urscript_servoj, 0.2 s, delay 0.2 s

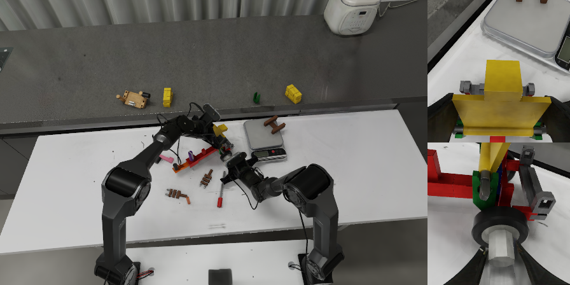R joints 34 114 -39 9 -43 -12, 384 -62 21, 76 40 -51, 53 -83 15, 20. L joints -25 119 -95 -40 38 57, 452 -16 117, 35 -58 -74, -85 -53 1, 74. Camera -98 10 933, 53 -1 -85, -5 -100 -2
servoj([0.5912, 1.9963, -0.6840, 0.1618, -0.7446, -0.2165]) # right
rq_move(205) # right
servoj([-0.4332, 2.0836, -1.6532, -0.6903, 0.6690, 0.9880]) # left
rq_move(66) # left

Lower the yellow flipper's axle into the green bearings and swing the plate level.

servoj([0.5875, 1.9960, -0.6813, 0.1452, -0.7591, -0.2146]) # right
rq_move(255) # right
servoj([-0.4501, 2.1166, -1.7172, -0.5842, 0.7163, 0.8846]) # left
rq_move(169) # left
